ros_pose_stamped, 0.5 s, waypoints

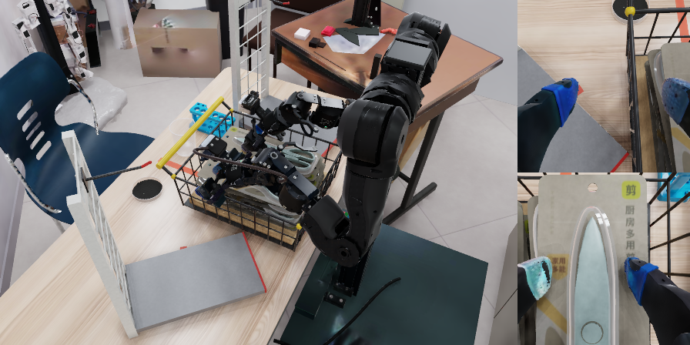R 342 -50 145, 63 1 -78, 3 -100 1, 57. L 331 171 202, 78 -1 -62, -1 -100 0, 65. Camera -96 742 965, 32 -62 -72, -89 -46 0
right_pose: {position: {x: 0.3416, y: -0.0498, z: 0.1446}, orientation: {x: -0.943, y: -0.013, z: -0.331, w: 0.001}}
right_gripper: {position: 0.0570}
left_pose: {position: {x: 0.3312, y: 0.1708, z: 0.2016}, orientation: {x: 0.901, y: -0.006, z: 0.434, w: 0.003}}
left_gripper: {position: 0.0652}

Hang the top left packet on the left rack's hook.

right_pose: {position: {x: 0.3445, y: -0.0491, z: 0.1443}, orientation: {x: -0.943, y: -0.011, z: -0.333, w: 0.002}}
right_gripper: {position: 0.0132}
left_pose: {position: {x: 0.3312, y: 0.1652, z: 0.2003}, orientation: {x: 0.906, y: -0.003, z: 0.424, w: -0.003}}
left_gripper: {position: 0.0640}
